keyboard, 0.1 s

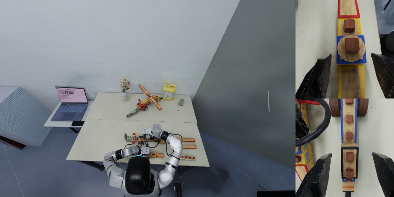R 17 931 367, -25 97 2, 4 -1 100, 51. L 4 1019 246, 71 71 -4, -5 0 -100, 53. Camera 1066, 0 76 65, 100 1 0

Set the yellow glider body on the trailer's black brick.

L> d2 f2 x1
